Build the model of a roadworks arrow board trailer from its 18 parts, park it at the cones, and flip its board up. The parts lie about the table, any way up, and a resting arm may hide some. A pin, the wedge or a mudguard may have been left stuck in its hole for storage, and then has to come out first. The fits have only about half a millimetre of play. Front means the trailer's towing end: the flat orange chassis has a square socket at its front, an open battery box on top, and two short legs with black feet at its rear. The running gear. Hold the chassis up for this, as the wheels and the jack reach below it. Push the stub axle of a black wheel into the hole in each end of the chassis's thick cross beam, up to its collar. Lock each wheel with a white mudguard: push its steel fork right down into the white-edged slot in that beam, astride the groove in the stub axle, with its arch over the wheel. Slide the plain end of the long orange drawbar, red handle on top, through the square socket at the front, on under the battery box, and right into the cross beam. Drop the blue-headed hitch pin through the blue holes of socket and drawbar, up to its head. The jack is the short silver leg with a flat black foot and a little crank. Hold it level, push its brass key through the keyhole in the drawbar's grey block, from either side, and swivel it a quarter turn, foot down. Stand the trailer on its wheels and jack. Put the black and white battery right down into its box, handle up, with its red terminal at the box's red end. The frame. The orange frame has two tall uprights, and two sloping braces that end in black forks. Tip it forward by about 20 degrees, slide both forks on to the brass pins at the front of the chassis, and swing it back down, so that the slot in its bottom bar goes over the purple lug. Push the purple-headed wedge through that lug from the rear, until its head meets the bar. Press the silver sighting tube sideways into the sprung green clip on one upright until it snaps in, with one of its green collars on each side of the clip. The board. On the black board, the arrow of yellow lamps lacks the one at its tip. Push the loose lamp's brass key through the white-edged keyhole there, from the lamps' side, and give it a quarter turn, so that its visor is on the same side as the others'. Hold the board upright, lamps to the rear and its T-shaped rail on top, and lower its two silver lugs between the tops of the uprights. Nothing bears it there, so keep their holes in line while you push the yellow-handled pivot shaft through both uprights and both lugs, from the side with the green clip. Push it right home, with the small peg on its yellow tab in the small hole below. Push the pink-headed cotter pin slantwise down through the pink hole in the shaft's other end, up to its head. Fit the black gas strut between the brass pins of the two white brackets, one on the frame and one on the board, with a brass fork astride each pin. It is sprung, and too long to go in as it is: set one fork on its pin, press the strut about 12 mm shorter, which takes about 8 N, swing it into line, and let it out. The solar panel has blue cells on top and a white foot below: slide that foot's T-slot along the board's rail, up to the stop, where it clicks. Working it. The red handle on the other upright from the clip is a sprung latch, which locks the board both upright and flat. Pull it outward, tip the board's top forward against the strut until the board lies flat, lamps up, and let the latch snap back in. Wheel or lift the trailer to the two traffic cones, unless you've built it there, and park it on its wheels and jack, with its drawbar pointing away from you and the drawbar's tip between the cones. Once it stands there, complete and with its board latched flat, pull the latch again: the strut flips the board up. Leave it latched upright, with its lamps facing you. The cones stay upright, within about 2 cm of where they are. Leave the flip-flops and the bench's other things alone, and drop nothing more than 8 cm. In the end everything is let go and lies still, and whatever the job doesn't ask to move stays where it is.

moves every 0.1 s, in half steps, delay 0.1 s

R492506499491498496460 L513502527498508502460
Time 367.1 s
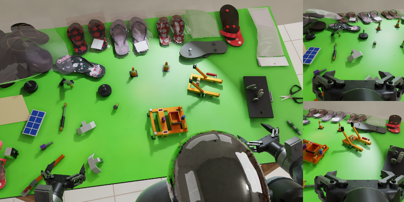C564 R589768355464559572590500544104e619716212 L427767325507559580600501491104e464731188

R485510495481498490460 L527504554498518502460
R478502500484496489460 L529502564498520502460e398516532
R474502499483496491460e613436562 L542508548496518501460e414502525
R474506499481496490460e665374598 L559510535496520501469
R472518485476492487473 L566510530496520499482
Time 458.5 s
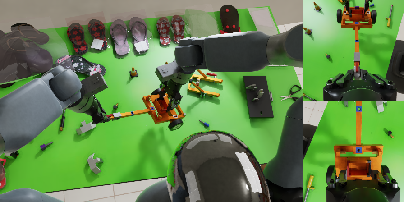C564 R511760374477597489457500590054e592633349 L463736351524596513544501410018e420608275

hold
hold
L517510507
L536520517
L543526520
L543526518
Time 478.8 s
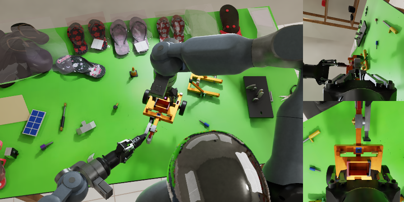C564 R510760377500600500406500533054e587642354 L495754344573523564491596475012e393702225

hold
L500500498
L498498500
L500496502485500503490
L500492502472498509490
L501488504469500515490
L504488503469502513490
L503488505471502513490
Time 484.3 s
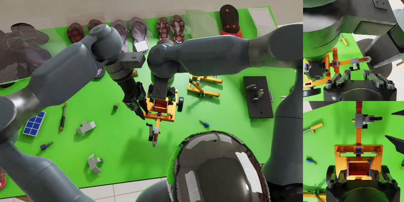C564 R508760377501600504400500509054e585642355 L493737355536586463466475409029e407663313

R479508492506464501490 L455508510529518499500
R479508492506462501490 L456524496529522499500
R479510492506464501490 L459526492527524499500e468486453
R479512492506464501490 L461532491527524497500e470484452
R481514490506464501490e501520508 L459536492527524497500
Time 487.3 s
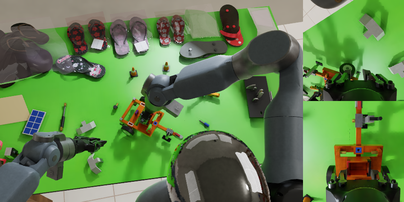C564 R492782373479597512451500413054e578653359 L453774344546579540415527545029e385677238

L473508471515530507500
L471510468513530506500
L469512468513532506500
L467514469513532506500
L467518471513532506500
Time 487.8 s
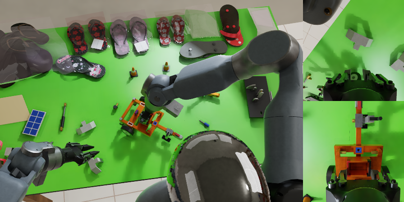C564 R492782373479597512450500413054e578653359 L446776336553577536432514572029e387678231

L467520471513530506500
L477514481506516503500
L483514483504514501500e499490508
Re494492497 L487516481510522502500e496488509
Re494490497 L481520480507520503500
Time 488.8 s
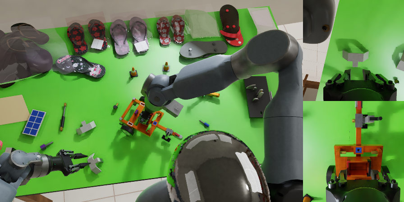C564 R492782373479597512450500413054e577652359 L440783329559575529455501589029e387676232

L504512499502504500500
L505512497
L503512496502504500500
L503508496
L500504498
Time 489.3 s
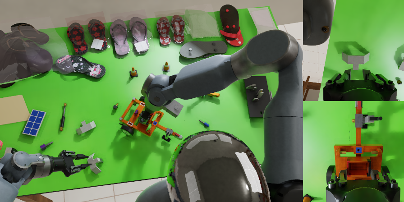C564 R492782373479597512450500413054e577652359 L441785329560575529457499590029e386676234

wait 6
R500506500
R502512500
R500516498
R500516498
R500514498
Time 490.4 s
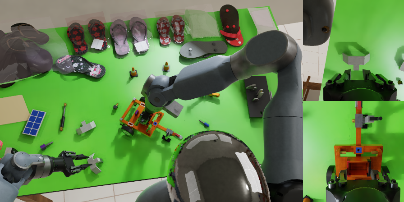C564 R492784373479597512450500413054e577653359 L441786329560575529458500591029e386676235

R500512500
R500508498
R500504498
hold
hold
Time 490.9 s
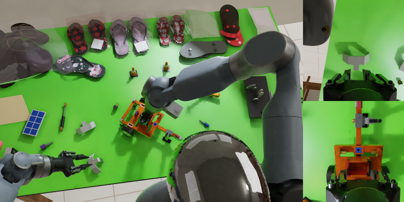C564 R492786373479597512450500413054e576654359 L441786329560575529458500591029e386676235

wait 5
R500502500500500500519
R500502500500500500519
R502502498500500500516
R507506497500500498505
R507506497
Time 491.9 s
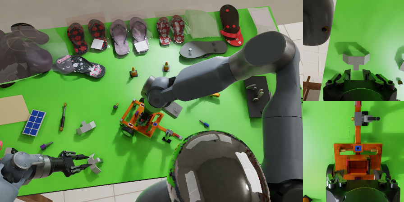C564 R491785374478597513450501413071e576654359 L441786329560575529458500591029e386676235

R507506495
R507506493
R505506493
R505506495
R507506495
R507506495
R505506495
R505506495
R507506495
R507506495
R505506495
R505506495
R507506495
R507506495
R505506495
R507498493
R509490494
R512472492
R514458490
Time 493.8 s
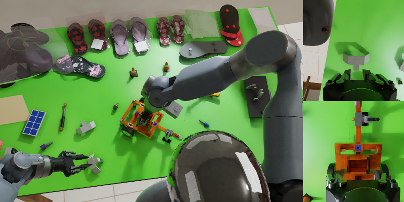C564 R492782374478597513450501413071e577652359 L441786329560575529458500591029e386676235

R512472492
R509494494
R509506494
R509506496
R509506496
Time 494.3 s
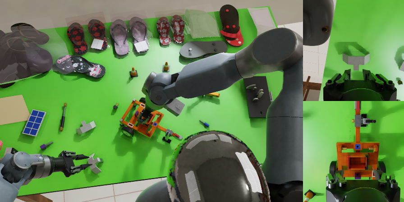C564 R492778373478597513451501413071e579649358 L441786329560575529458500591029e386676235

R509506496
R509506496
R507506497
R503504496
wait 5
L509510504
L519518508500500502500
L525526507
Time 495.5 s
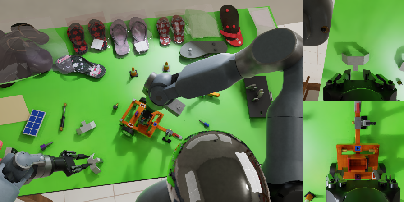C564 R493778373479597513450501413071e579649358 L442788330559575529457499590029e386677237

L529530507
L522524504
L512516502
L504508503500498500471
L502502498500500500471
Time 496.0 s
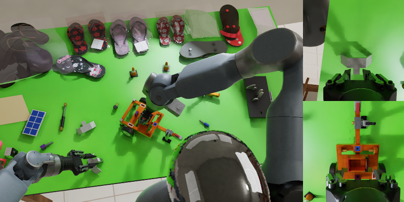C564 R493778373479597513450501413071e579649358 L447793332559575529457499590018e385678242

L500500498500500500483
L500500498498500500485
L500500498498500500485
L500500498500500500485
L500492500
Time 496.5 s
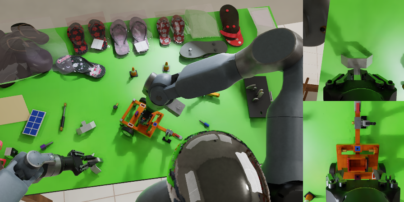C564 R493778373479597513450501413071e579649358 L447793332559575529457499590016e385678242

L500484500
L502458502
L502436502
L503454507
L505484505
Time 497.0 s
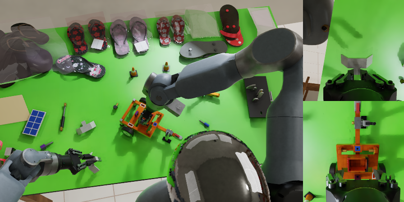C564 R493778373479597513450501413071e579649358 L446784332559575529457499590016e385677237

L504498501
hold
hold
R504482501500500502460 L518488522490494498490
R508466499502500502460 L535476543482490497490
R507452503503502505468 L546464559484492497490
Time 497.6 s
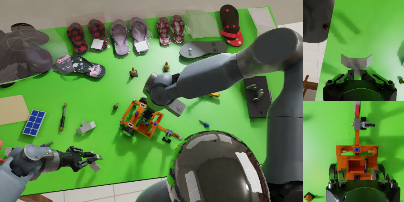C564 R494776372479597513450501413042e582648357 L450783336559577526453506588016e385677241

R504468503501500504486 L526480535490494498490
R529484499506502509495e541478485 L522480535491492502490
R556490494511502516500e577480478 L529476542484484507490
R572492487511502516500 L543464551489486506490
R568500482509502516500 L541468542490486508490
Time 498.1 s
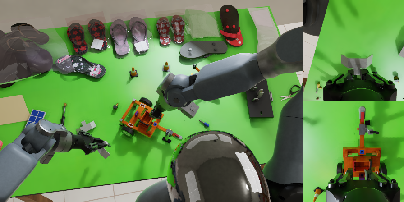C564 R503771372469593520449502414028e595644352 L458777346554581522443516581016e384678254

R568504482509502516500 L535474539492484513490
R568508482508502514500 L538470538494486513490
R566510484508502514500 L537476531493486515490
R566512486507502516500 L537478533493484515490
R566512484507504516500 L537480529495486515490
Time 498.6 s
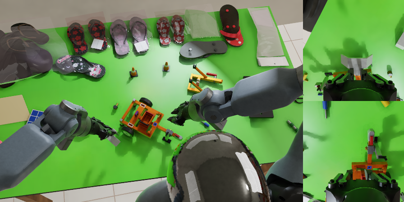C564 R521774369457586529448502415028e619648344 L467772355540589522429515568016e386675271

R564514485507504516500 L525486531496486520490
R564516485507502516500 L529490528494484519490
R565516492508504514500 L528494526495486517490
R565518492508504514500 L528496526497486516490
R567520492509504516500 L527500529497482516490e555444586
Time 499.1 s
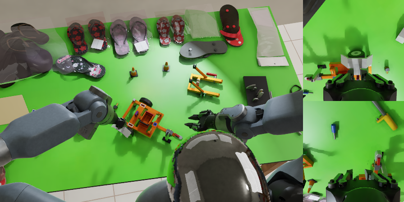C564 R537778366446576536446502416028e638655329 L474770362521595522417505556016e394662293

R568522494510506514500 L529498530499484516490e567432586
R567524498510506514500 L509514520500490512490
R567524500509504516500 L502534509
R571528503510504514500 L498546502
R566528508510504514500 L500526500e525478521
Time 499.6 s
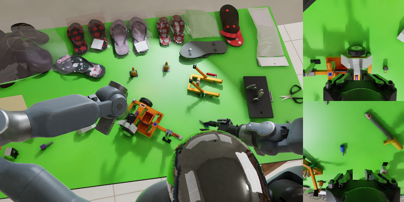C564 R553784363437564543444501417028e651663313 L478775366512597522413500550016e404655307

R558528507510504514500 L500508500e525460517
R552530504508504510500 L495494505
R540526501507504507500
R529518505505502505500e509524483 Le517476507
R517518509503502505500e502522498 Le521470510
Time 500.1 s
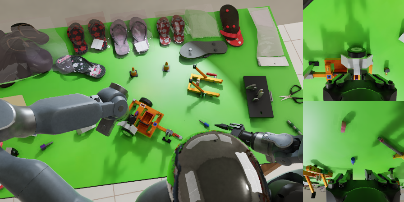C564 R562789364432555549442500419028e654669309 L478777366513597522413500549016e407651309

R506516513503502505500 L498498502
R500516510
R502514509502500500500
R500510510504500503500e500518500 Le519476508
R500510510e503522494 Le522472510
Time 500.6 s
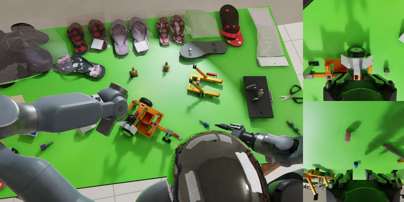C564 R562792366430551550442500419028e653673312 L478777366513597522413500549016e409647310

R504510509502502502500 L498498502
R502508509
R503506507
R503502505e503508493 Le509490504
R501500504e504506491 Le509490504
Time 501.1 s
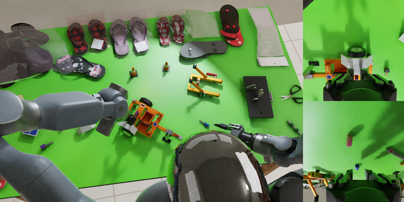C564 R562794367430550551441500419028e653675313 L478777366513597522413500549016e412644311

R504500503
R504498503
R504498503
R504498503
hold
R501498504
R501498504
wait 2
L500504500
L500508500
L498512500
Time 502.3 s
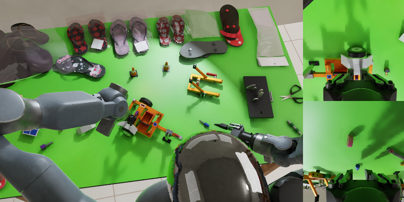C564 R563794367430551551441500419028e653676312 L478777366513597522413500549016e413643312

L496514499e512496510
L498514502e514496511
L497512504
L497512504
L498512500
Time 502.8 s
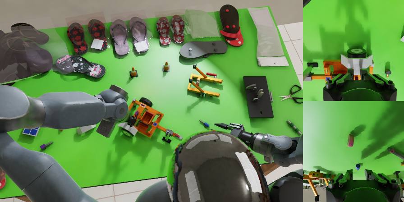C564 R563794367430550551441500419028e653676312 L478780366512597522413500549016e415643313

L500508500
hold
hold
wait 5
L500508500
L500516500502498500490
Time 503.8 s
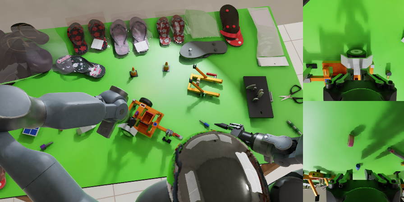C564 R563794367430550551441500419028e653676312 L478781366512597522413500549016e415644314

L500512500
L500510500
L500510500
L500512500
L500508500
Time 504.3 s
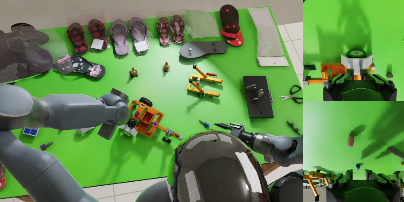C564 R563794367430550551441500419028e653676312 L478784366512597523413499549016e415646316

L500510500
L500510500
L500510500
L500504500
hold
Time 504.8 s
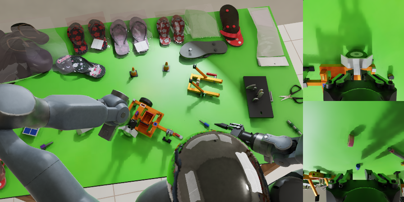C564 R563794367430550551441500419028e653676312 L478786366512597523413499549016e415648316

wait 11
L500504500500500500514
L500504500500500500507
L498502500500500500505
hold
hold
hold
hold
hold
hold
hold
L500492498
L498484498
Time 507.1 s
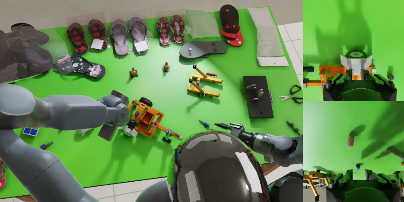C564 R563794367430550551441500419028e653676312 L478786366512596523413499549023e415647316

L499472494
L498462491
L497446495500496500510
L496436499500494500510
L477446504500482500507
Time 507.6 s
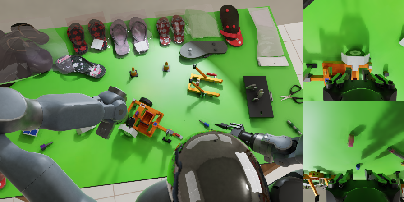C564 R563794367430550551441500419028e653676312 L476775365511597523411499546031e413642310

L457462502498470500500
L445480502498466500500
L442488504498464500500
L439496501496464499500
L436498506498466500500
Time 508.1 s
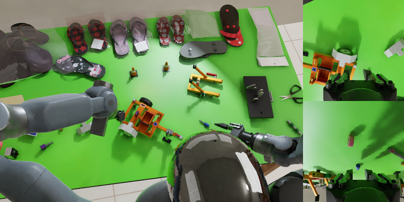C564 R563794367430550551441500419028e653676312 L463769366505597523401501517032e408638302

L434504506498464502500
L434508506498464502500
L434512506498466500500e471526478
L432516506498464500500e469530478
L438524507498464500500
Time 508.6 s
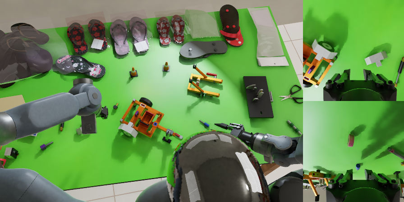C564 R563794367430550551441500419028e653676312 L446772367497598521401501484032e403641297

L437526509498466500500
L440532505498468500500
L452530505498472500500
L465526504498478500500
L477516504498486502500e492520501
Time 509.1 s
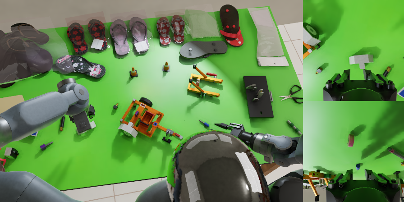C564 R563794367430550551441500419028e653676312 L433778369493598519409501459032e400646296

L486518501498492502500e493520503
L495520505
L493520503500496498500
L495516503
L495514503500496500500
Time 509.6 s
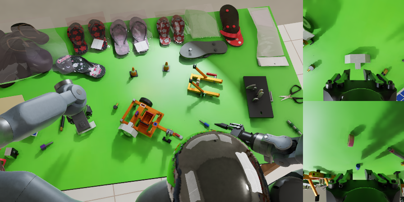C564 R563794367430550551441500419028e653676312 L431783369492598518411501455032e399650298

L496514501
L498512502498498500500
L497512504498496500500
L497510504
L500506502
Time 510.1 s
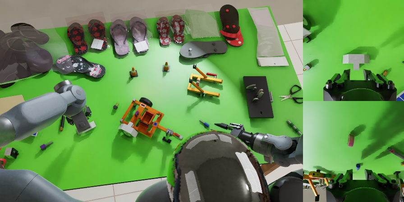C564 R563794367430550551441500419028e653676312 L429786369491598517412501452032e400652299

hold
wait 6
L500508502
L500516502500498502500
L497526504
L497530504
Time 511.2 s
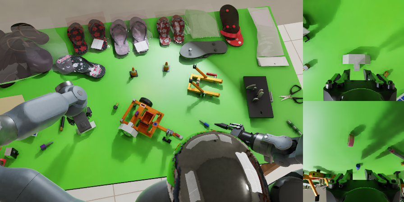C564 R563794367430550551441500419028e653676312 L430789370490598517413500451032e400653301

L493526503
L495518503
L498508502500500500468
L498502500500500500468
L500500500500500500480
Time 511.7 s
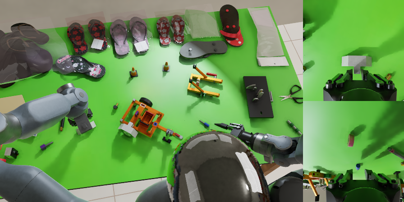C564 R563794367430550551441500419028e653676312 L429793371490598517413500451016e401655303

L500500500500500500485
L498500500500500500485
L498500500500500500485
L498492500
L498484500
L500458500
L500440498
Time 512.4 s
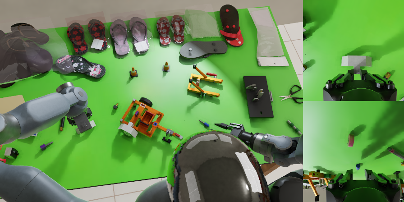C564 R563794367430550551441500419028e653676312 L429789371490598517413500451016e401654302

L502458502e487492473
L502488500e490506486
L501504494
L501500496
hold
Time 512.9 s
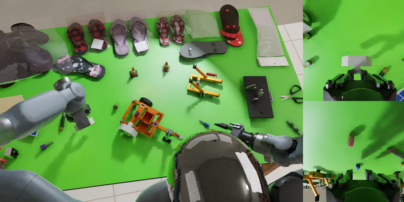C564 R563794367430550551441500419028e653676312 L429784371490598517413500451016e399653299

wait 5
L512496502501484496490
L524494504499468492490
L535490511500466490490
L534488512500466490490
L536486515502464490490
L536486515501464492490e499518508
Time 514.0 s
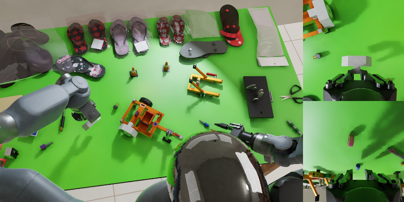C564 R563794367430550551441500419028e653676312 L437781373494599515433507426016e400654301

L539486511500464490490e501520508
L543488512500464488490
L538486513499464492490
L542486514499464492490
L542486516500464490490e502520511
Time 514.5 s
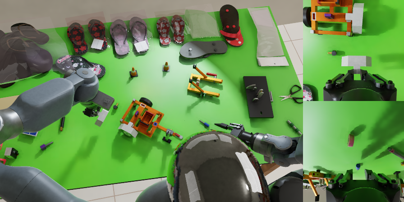C564 R563794367430550551441500419028e653676312 L448777376498599513463512408016e401657304

L542486514500464490490e501522508
L542486514500464490490
L542486514502464490490
L542486516502464490490
L544488512500466490490
